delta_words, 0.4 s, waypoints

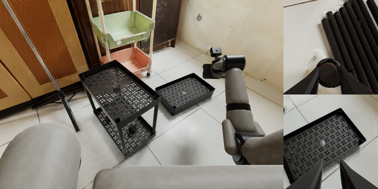R 339 451 594, 3 71 71, 100 0 -4, 26. L -599 654 210, -21 78 58, 94 0 33, 30. Base. Camera 741, 0 71 70, 100 0 0

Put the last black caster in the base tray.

R right 0 tipaway 0 open 1 L right 1 up 1 near 2 tipaway 0 close 30 B500500500
